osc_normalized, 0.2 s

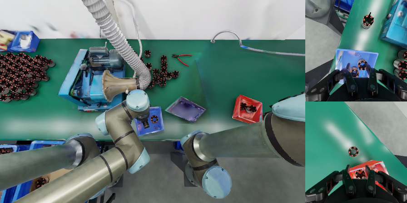R 326 -688 95, 0 0 -100, -69 72 0, 58. L 283 55 95, 0 0 -100, 94 35 0, 58. Camera 150 6 788, 32 0 -95, 0 -100 0

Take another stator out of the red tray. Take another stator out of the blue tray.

[0.007, 0.009, 0.000, 0.001, 0.001, 0.020, -0.32, 0.003, -0.042, -0.002, 0.000, 0.000, 0.000, -0.32]
